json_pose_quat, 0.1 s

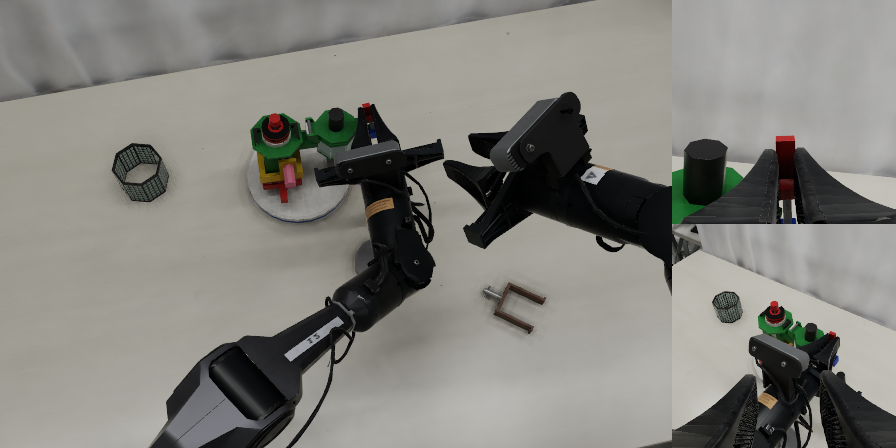R 341 -169 345, 65 57 -50, 65 -76 0, 33. L 519 -104 156, 100 3 -1, 3 -98 19, 9. Camera -6 9 986, 42 -5 -91, -13 -99 0
{"right": {"position": [0.341, -0.169, 0.345], "rotation": [0.175, -0.812, -0.302, -0.468], "gripper": 0.033}, "left": {"position": [0.519, -0.104, 0.156], "rotation": [0.057, 0.706, 0.077, 0.702], "gripper": 0.009}}

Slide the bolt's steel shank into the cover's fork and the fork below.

{"right": {"rotation": [0.175, -0.812, -0.301, -0.468]}, "left": {"position": [0.520, -0.104, 0.148], "rotation": [0.054, 0.706, 0.075, 0.702], "gripper": 0.000}}
